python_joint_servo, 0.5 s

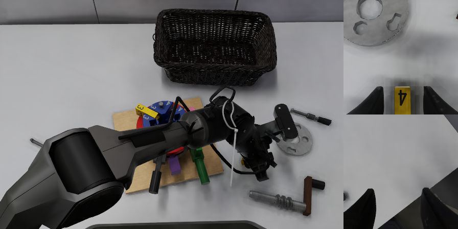R joints -35 45 -35 0 55 -1, 150 -417 175, 38 -28 -88, -57 -82 1, 39. L joints -57 135 -106 -13 39 36, 266 -197 38, 8 -49 -87, -99 -16 0, 32. Camera -9 9 698, 50 -1 -87, -1 -100 1
right.servo_j([-0.617, 0.779, -0.608, 0.004, 0.962, -0.010])
right.gripper.move(0.039)
left.servo_j([-0.991, 2.357, -1.847, -0.229, 0.682, 0.622])
left.gripper.move(0.032)

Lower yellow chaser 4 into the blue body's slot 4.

right.gripper.move(0.040)
left.servo_j([-0.997, 2.402, -1.892, -0.229, 0.669, 0.607])
left.gripper.move(0.031)
